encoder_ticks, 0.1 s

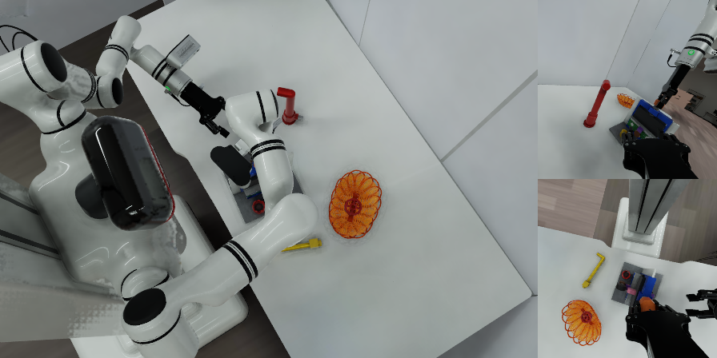R joints 88 107 -131 -66 -105 -89 62, 301 18 171, 0 0 -100, -25 97 -1, 32. L joints -16 -122 17 46 129 110 -77, 288 155 126, 39 -87 -29, -77 -48 42, 55. Camera 144 -314 1347, 13 24 -96, 87 -49 -1
3046,3263,553,1302,859,1033,2756,32,1861,658,2247,2567,3519,3297,1171,55

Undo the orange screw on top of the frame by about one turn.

3041,3265,565,1303,854,1025,2482,28,1861,658,2247,2567,3519,3297,1171,55
